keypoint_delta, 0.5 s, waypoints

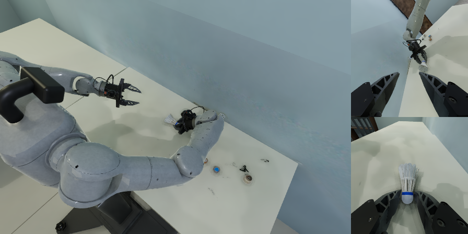R 18 869 608, -63 64 43, 56 0 83, 34. L -185 716 669, 97 23 -10, -24 76 -60, 49. Camera 883, 1 80 60, 100 -1 0

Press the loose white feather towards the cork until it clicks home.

R531437479486498479515499521 L500499500499505498501498503
